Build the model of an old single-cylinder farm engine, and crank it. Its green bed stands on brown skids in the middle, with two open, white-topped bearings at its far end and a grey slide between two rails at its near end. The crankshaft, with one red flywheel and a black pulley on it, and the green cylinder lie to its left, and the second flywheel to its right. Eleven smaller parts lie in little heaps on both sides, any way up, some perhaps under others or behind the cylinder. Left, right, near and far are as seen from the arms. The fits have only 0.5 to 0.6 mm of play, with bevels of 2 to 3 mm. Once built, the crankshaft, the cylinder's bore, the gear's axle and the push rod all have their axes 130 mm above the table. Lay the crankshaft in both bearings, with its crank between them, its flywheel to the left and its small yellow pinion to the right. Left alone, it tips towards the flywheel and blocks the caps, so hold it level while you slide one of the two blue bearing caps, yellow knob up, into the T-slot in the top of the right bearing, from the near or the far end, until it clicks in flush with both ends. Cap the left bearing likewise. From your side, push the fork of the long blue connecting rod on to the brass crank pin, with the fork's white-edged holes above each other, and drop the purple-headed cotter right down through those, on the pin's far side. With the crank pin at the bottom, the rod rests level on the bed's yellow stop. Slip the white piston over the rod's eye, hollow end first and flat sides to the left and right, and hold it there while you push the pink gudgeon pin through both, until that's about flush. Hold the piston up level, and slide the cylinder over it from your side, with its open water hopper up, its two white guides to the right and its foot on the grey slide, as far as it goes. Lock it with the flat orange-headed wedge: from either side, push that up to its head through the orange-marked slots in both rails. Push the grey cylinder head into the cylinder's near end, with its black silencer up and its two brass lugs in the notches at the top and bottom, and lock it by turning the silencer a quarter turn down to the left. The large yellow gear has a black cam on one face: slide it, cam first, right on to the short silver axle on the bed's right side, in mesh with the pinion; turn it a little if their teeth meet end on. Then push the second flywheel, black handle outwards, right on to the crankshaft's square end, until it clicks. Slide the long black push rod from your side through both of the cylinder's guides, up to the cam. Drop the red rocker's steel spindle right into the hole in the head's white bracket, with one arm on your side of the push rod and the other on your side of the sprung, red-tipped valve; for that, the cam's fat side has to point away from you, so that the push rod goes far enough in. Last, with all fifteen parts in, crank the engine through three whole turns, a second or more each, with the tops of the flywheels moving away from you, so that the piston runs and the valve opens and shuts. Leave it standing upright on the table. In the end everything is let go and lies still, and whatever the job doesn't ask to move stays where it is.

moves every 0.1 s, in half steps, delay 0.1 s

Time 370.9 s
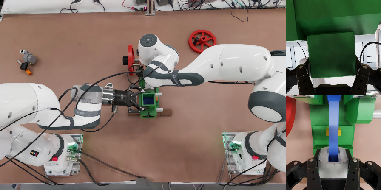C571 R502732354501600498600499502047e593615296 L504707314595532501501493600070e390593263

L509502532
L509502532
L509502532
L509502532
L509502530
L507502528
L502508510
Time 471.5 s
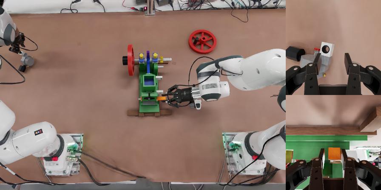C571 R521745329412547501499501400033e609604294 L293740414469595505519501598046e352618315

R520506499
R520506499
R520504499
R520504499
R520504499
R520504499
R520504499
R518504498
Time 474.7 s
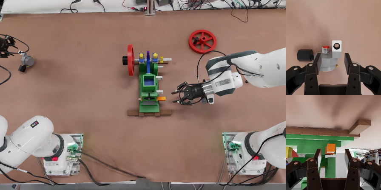C571 R538738327415551485519503402060e619599290 L289733404493596526539478590046e343610299

R515432456510450496528 L511542532508504494500
R505434456512450494515 L505528530508502494500
R497440460512450494500 L499514526508502496500
R489444468514450494500 L495506524506500496500
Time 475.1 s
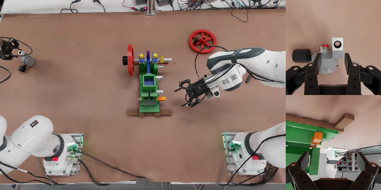C571 R541731321423555467544507410088e624596284 L292738405495596527540477589046e341611300

R479448471514448492500 L493504524506500496500
R473452471516448490500 L495504524506500496500
R469456473516448490500 L495504524506500496500
R469458475518448490500 L495504524506500496500
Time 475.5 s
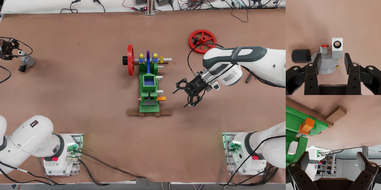C571 R539725317436561453565511425088e625595281 L292738405495596527540477589046e341611300

R469460479518450488500 L495504524506500496500
R468460481520450489500 L495504524506500496500
R468462483520452489500 L493504522506500498500
R468462485520452489500 L494506518
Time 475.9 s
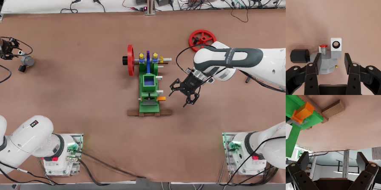C571 R536720314453569445583513445088e624595280 L292737406495596529539475589046e341612300

R466462487522452489500 L494506514
R464462489522452487500 L496504510
R464462491524452487500 L498502508
R464464493524452487500 L498500508
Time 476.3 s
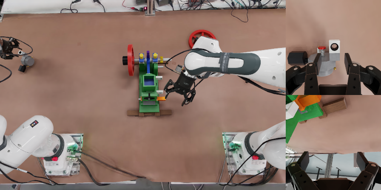C571 R532714311473579446595513471088e623595278 L291738407495595530539475588046e340612301

R462466495526452487500 L498500506
R460468499526454487500 L498502506
R456470501526454487500 L498502506
R454470503526456487500 L498502506
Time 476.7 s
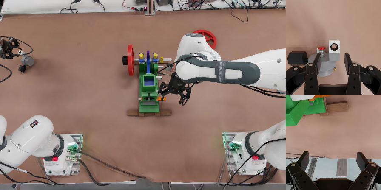C571 R528709310487587452599510492088e621595277 L291738407495595530539474588046e340612301

R454472507528456485500 L498502506
R452474511528456485500 L498502506
R450474513530456487500 L498502506
R450474515530458487500 L500502506
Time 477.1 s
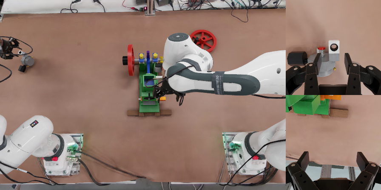C571 R524704311502594466599504515088e619596276 L291738407496595530539474588046e340612301

R450474517530458487500 L500500504
R451472519532460487500
R449470521532460489500
R447470523532460489500
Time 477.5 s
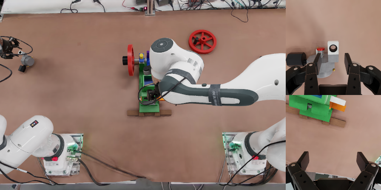C571 R519699312511598485593495535088e616596276 L291738408496595530539474588046e340613301

R449470523534460489500
R451474523534462489500
R453474523536462491500
R453474525536462491500
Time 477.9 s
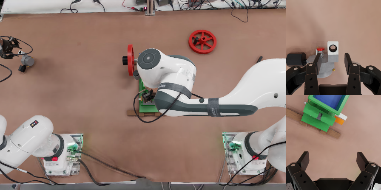C571 R513694316516598509583481552088e614597274 L291738408496595530539474588046e340613301

R453472527536462493500
R451472527536462493500
R451472529536462493500
R451472531538460495500
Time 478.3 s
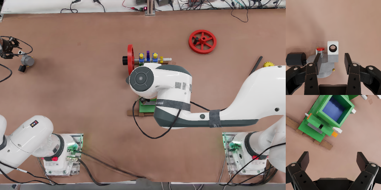C571 R510689319516595528574469560088e613597273 L291738408496595530539474588046e340613301

R449474531538460497500
R451476531538458497500
R455478531538458497500
R459478531538458497500
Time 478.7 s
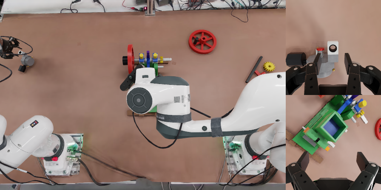C571 R504684324510587549562456565088e613597272 L291738408496595530539474588046e340613301

R463476533538458497500
R465472533538458497500
R469470535540458497500
R471466535540458499500
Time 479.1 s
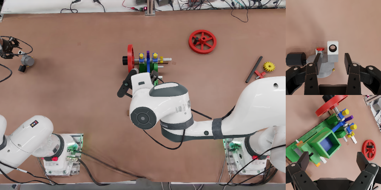C571 R498681330500575566549443565088e613597271 L291738408496595530539474588046e340613301

R471466537540460499500
R473468541540462501500
R469472553540462503500
R466478563540462503500
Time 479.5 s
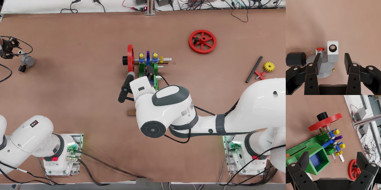C571 R493677336485559579537429560088e614596271 L291738408496595530539474588046e340613301

R464488571538464503500
R464498569534466503500
R469506551526474503500
R467516541518480502500
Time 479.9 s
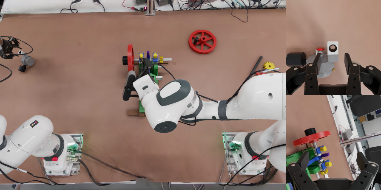C571 R489675347470543585529419551088e614596273 L291738408496595530539474588046e340613301

R465520533512484500500
R463520531510486500500
R465518529508490500500
R467514523506492502500
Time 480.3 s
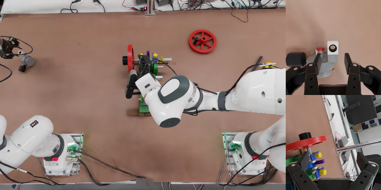C571 R488677352466538586526416548088e613597275 L291738408496595530539474588046e340613301

R465512521504494502500
R463510521502494502500
R463510521
R463512523
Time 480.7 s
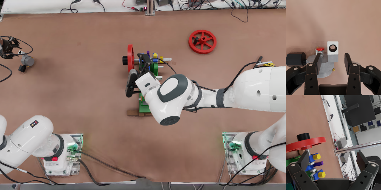C571 R487678354465537586526415547088e611598276 L291738408496595530539474588046e340613301

R463512525
R465512519
R468510515
R470508509
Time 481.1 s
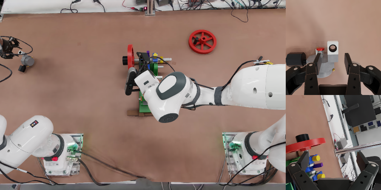C571 R486678356465537586526416547088e610598277 L291738408496595530539474588046e340613301

R470506507
R472504507
R476506507
R480504505
